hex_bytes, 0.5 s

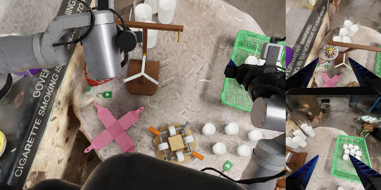R 330 644 321, 10 59 80, 99 1 -13, 103. L -87 601 391, -2 78 63, 100 -2 6, 103. Camera 914, 0 95 32, 100 0 0

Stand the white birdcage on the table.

80080080080080080000086C7887DD8818337AC000
